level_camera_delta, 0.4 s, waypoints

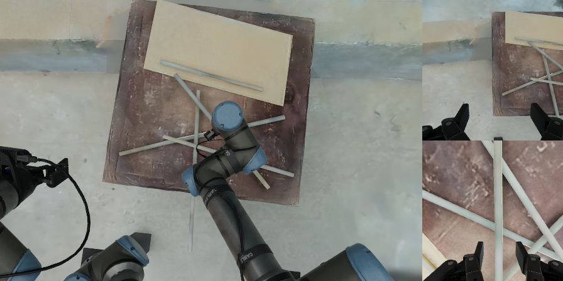R 25 1129 181, -2 100 3, -78 0 -63, 50. L -406 808 53, 8 88 46, 99 -3 -13, 88. Camera 1231, -1 99 12, 100 1 0

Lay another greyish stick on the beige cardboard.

R501523499500500500501
